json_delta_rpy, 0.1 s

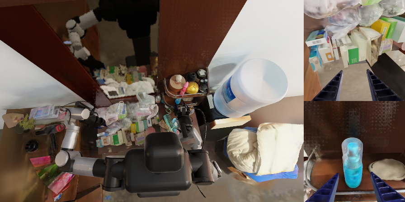R 429 -217 179, 95 6 -32, 7 -100 1, 58. L 274 382 172, -12 -28 -95, 17 -95 26, 46. Camera 73 16 1331, 32 -1 -95, -6 -100 -1

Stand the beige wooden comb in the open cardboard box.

{"right": {"position": {"x": -14.2, "y": 0.4, "z": 0.2}, "rotation": {"roll": -0.3, "pitch": 0.2, "yaw": 1.3}}, "left": {"grip": 0.43}}
